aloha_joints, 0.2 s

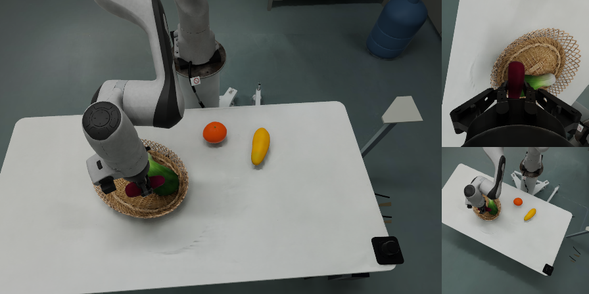R joints -46 28 21 -107 -13 132 16, 564 -281 125, -2 2 -100, -98 -19 1, 35. Camera 905 -168 887, -45 14 -88, 28 96 1
[-0.804, 0.493, 0.368, -1.873, -0.222, 2.303, 0.274, 0.42]

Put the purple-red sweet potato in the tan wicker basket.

[-0.867, 0.478, 0.336, -1.924, -0.211, 2.370, 0.270, 0.00]
